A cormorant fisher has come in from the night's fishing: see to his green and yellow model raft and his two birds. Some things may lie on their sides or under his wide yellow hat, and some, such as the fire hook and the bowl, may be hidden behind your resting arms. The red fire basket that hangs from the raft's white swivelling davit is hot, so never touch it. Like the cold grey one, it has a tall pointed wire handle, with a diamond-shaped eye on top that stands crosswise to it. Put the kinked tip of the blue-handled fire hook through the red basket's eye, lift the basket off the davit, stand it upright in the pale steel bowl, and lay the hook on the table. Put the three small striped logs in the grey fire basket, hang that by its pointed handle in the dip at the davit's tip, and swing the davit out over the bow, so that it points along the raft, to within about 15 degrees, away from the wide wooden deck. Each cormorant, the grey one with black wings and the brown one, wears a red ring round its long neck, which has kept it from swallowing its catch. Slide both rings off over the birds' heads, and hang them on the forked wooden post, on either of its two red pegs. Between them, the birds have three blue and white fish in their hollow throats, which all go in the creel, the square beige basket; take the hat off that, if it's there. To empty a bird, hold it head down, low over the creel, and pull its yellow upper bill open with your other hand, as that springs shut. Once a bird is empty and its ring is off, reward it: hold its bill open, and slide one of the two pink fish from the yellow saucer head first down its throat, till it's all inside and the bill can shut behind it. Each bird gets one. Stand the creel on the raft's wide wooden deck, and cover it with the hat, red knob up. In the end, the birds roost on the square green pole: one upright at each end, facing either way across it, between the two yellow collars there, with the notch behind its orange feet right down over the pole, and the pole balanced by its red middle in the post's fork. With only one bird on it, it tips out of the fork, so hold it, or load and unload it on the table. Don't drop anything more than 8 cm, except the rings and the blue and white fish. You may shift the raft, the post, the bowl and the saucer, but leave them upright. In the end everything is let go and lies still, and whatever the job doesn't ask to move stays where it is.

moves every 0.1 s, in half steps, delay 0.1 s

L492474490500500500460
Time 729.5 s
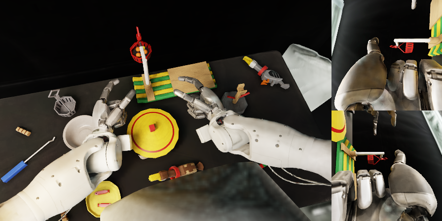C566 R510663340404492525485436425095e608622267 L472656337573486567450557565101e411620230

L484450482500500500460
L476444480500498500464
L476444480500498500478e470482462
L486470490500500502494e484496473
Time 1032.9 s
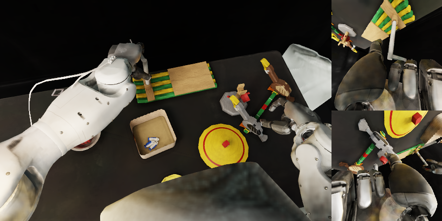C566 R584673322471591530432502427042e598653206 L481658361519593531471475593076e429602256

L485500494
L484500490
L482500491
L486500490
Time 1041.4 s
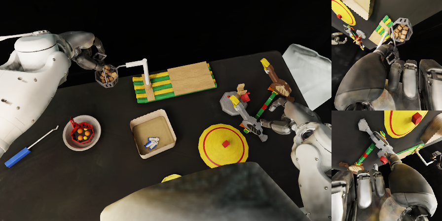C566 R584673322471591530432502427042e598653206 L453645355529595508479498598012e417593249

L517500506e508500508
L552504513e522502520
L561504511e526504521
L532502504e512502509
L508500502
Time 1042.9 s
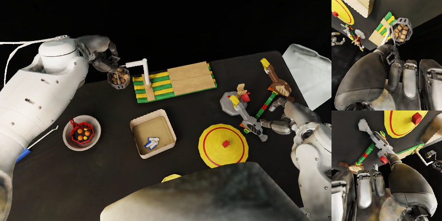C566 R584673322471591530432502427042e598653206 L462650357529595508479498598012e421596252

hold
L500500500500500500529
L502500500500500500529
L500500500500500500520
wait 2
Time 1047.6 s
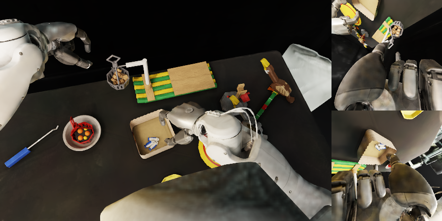C566 R501673307467594495523503403042e596648244 L447630349529595508479498598035e409588241

R482540463499478487500e504484526
R490532473500486490500e503488519
R496520484499492494500e503492511
R501506496e501498504
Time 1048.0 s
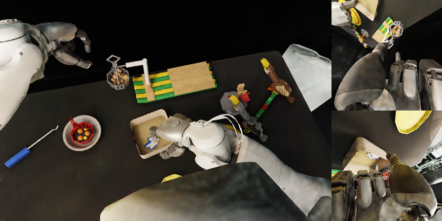C566 R497681300476597491537500407042e597645249 L447630349529595508479498598035e409588241

hold
hold
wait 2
R495516497e497502497
R487542495502502500500e493506494
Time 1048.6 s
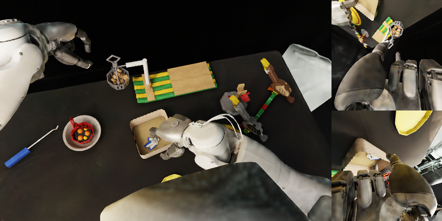C566 R497682300477597490538500407042e597645250 L447630349529595508479498598035e409588241

R485546492e491508494
R495522497e497504495
R498504500
hold
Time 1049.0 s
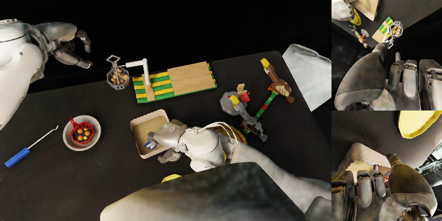C566 R495688299476597491537500407042e596646249 L447630349529595508479498598035e409588241

hold
hold
R500500500500500500460
R500500500500500500460
R500500500500500500487
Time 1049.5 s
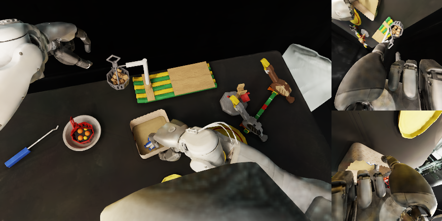C566 R495688299476597491537500407008e596646249 L447630349529595508479498598035e409588241

hold
hold
hold
hold
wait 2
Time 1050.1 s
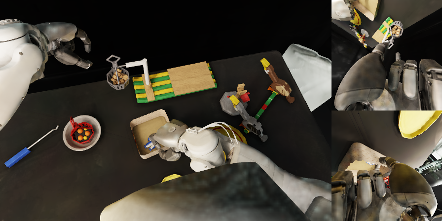C566 R495688299476597491537500407002e596646249 L447630349529595508479498598035e409588241

hold
hold
hold
R503476505
R506450510
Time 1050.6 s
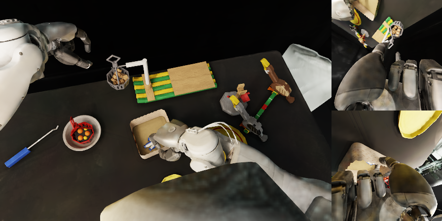C566 R495687299476597491537500407002e596646249 L447630349529595508479498598035e409588241

R521438538
R537436561
R540434570
R539436567
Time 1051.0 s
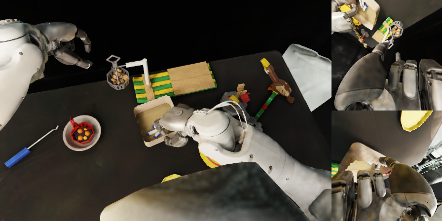C566 R500674308476597491537500407002e598642254 L447630349529595508479498598035e409588241

R539436567
R541436568e519452542
R523464539e514468526
R506490510
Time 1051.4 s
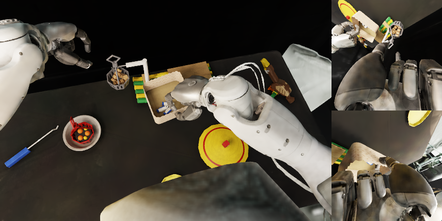C566 R508661321476597491537500407002e601634261 L447630349529595508479498598035e409588241

hold
hold
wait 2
R501504511e498500501
R509514537500506502500e495498505
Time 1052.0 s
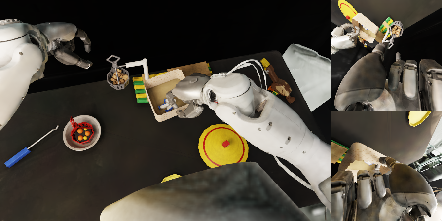C566 R509661322476597491537500407002e601633262 L447630349529595508479498598035e409588241

R523524567499510504500e489496510
R534534587499510504500e484496515
R544542597501512502500e479494518
R551544593502512500500e479492519
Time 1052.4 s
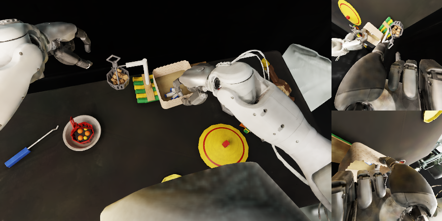C566 R514667338474596492530500405002e598633265 L447630349529595508479498598035e409588241

R556546582500508500500e479490519
R552542566500506500500e482492516
R542532545e485494513
R527520525500502500500e490496508
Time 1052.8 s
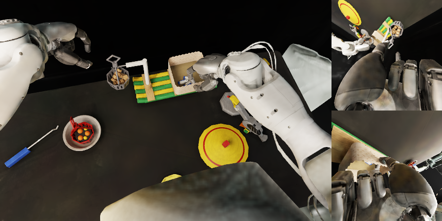C566 R526677354474596494524501403002e595631268 L447630349529595508479498598035e409588241

R510508511e495498503
R500500502
hold
hold
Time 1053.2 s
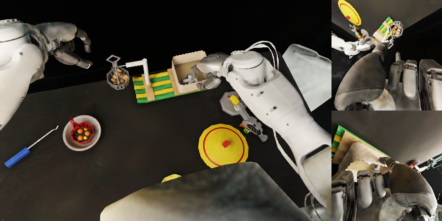C566 R528679356474596494524500403002e593631269 L447630349529595508479498598035e409588241

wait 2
R500506500e498502500
R500516500e497504497
R499518498e497506497
R499510498e499504498
hold
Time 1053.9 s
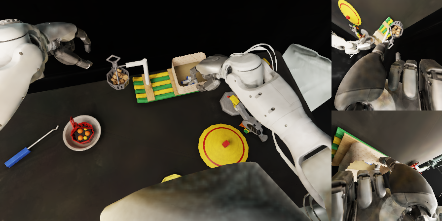C566 R528681356474596494524501403002e593632268 L447630349529595508479498598035e409588241

hold
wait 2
R500500500500500500530
R500500500500500500530
R500500500500500500517
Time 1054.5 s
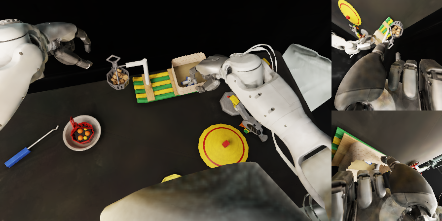C566 R528681356473596494524501403018e593632268 L447630349529595508479498598035e409588241

hold
hold
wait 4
R504478501
R508456502
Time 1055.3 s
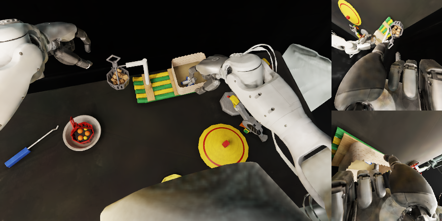C566 R528681356473596494524501403027e594631268 L447630349529595508479498598035e409588241

R524448487
R536446472e562480482
R544448465e569478478
R548448463
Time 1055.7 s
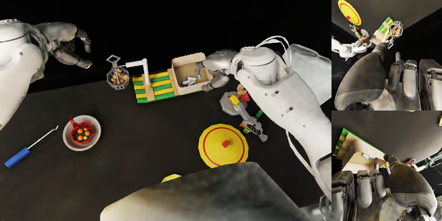C566 R533669352473596494524501403027e601629266 L447630349529595508479498598035e409588241

R528472478
R509496496
hold
hold
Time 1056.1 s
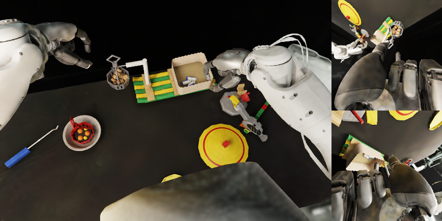C566 R538664348473596494524501403027e609627262 L447630349529595508479498598035e409588241

hold
R512508486502498500500e515500487
R538526448504490499500e552496457
R562540398504478499500e587480425
R568544356503468497500e601458408
R557538337499462496500e594436412
